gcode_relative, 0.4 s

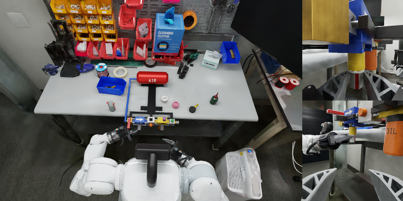R 297 -54 -76, 56 83 0, 83 -56 0, 45. L 393 90 -38, 39 -91 17, -92 -40 0, 18. Camera -143 2 1061, 56 2 -83, 5 -100 1

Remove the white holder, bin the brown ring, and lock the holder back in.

T1 G91 G1 X0.0 Y0.0 Z0.0 A0.0 B0.0 C0.0 S46.0
T2 G91 G1 X-0.3 Y-0.5 Z-0.4 A-0.4 B0.2 C-4.3 S0.0
